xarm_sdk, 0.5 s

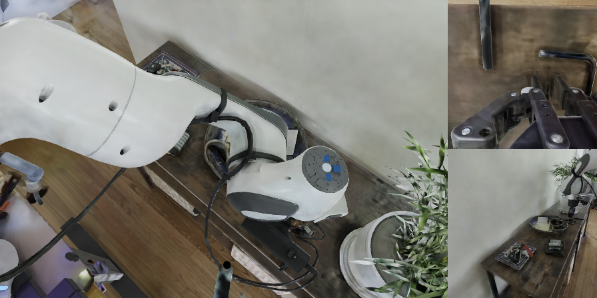R 520 -442 18, 0 0 -100, 0 100 0, 21. Camera 307 -437 728, 35 29 -89, 65 -76 1
arm.set_servo_cartesian([519.7, -442.5, 18.1, -179.8, 0.2, -179.8])
arm.set_gripper_position(198)

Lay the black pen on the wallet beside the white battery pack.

arm.set_servo_cartesian([518.6, -440.5, 19.9, -179.8, 0.1, -179.4])
arm.set_gripper_position(192)
